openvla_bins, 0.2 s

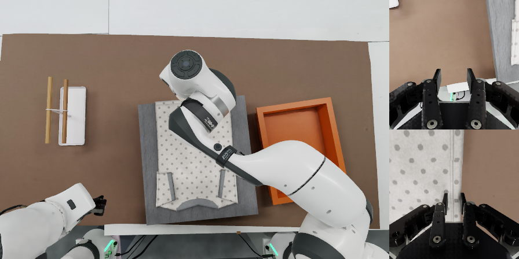R -16 -105 791, 0 10 99, -8 -99 10, 26. L -301 205 627, -1 9 100, 99 17 0, 44. Camera 884, 1 -9 -100

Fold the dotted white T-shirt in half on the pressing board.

128 128 128 128 128 128 1 128 128 128 128 128 128 127
